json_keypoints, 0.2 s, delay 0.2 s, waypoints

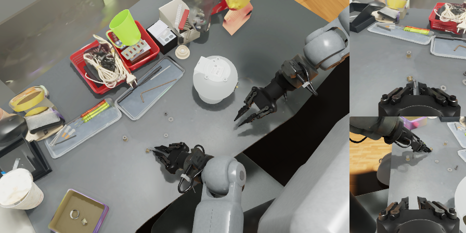R 254 -152 77, 18 68 -71, 97 -26 0, 21. L 392 69 18, 75 13 -64, 18 -98 1, 12. Camera 169 229 973, 25 -27 -93, -74 -67 0
{"right": {"points": [231.8, -233.5, 162.3, 233.8, -146.5, 77.2, 273.7, -157.1, 77.3]}, "left": {"points": [301.6, 53.1, 94.7, 395.1, 53.1, 17.8, 389.4, 84.8, 17.5]}}

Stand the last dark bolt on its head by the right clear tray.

{"right": {"points": [231.8, -233.2, 162.7, 233.6, -146.0, 77.6, 274.0, -156.8, 77.7]}, "left": {"points": [305.8, 54.8, 85.6, 398.9, 55.4, 8.1, 392.9, 87.5, 8.0]}}
